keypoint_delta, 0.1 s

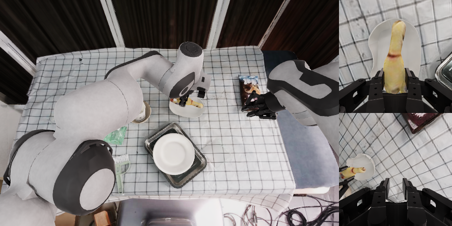R 302 701 316, -42 90 10, 73 40 -56, 24. L 59 792 413, -1 100 -1, -24 -1 -97, 33. Camera 865, -1 92 40, 100 1 0

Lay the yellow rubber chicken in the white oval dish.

R500500500497499503503502497 L501525499509500534494499470
